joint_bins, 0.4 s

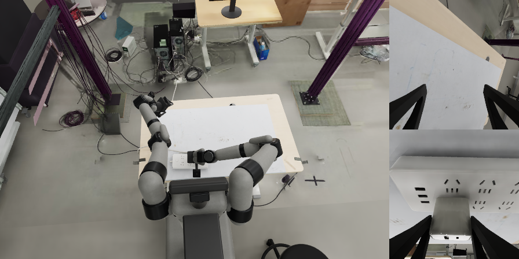R joints -60 38 -98 -118 -66 9 -65, 331 -9 70, 39 -1 -92, 5 100 1, 47. L joints -52 -18 58 -48 -15 80 -19, 626 148 171, 43 -54 -72, 30 -67 68, 73. Camera -198 16 1300, 50 -2 -86, -5 -100 -1

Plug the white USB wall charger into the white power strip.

127 129 129 127 130 127 128 198 128 128 128 128 128 128 128 209
